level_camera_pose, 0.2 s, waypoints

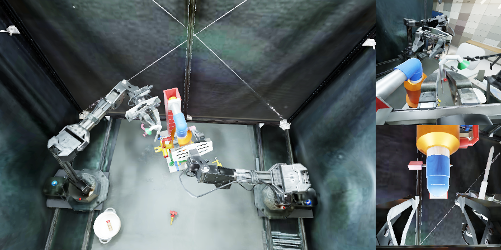R 21 825 370, -26 48 84, -96 0 -29, 61. L -85 824 396, 62 12 -77, -74 -22 -63, 9. Camera 1226, 4 90 44, 100 -4 0
R505706342474548584404500471061 L479706349562512423426478437009

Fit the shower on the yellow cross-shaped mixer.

R505706342474547584404500471062 L479708355559502419419498441000
